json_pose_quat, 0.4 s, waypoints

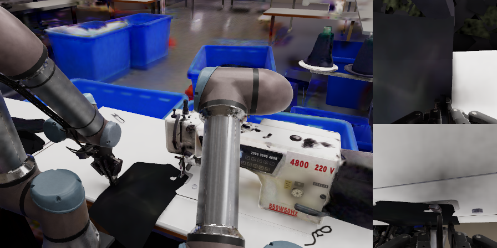R 445 138 44, -86 24 -45, -27 -96 0, 27. L 279 340 23, -1 -29 -96, 0 96 -29, 9. Camera -413 -256 713, 81 37 -47, 41 -91 0
{"right": {"position": [0.445, 0.138, 0.044], "rotation": [0.070, -0.845, 0.114, 0.518], "gripper": 0.027}, "left": {"position": [0.279, 0.340, 0.023], "rotation": [0.004, -0.002, -0.989, 0.148], "gripper": 0.009}}

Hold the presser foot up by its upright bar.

{"right": {"position": [0.457, 0.135, 0.048], "rotation": [0.069, -0.845, 0.113, 0.518], "gripper": 0.026}, "left": {"position": [0.297, 0.337, 0.023], "rotation": [0.003, -0.001, -0.989, 0.151], "gripper": 0.000}}
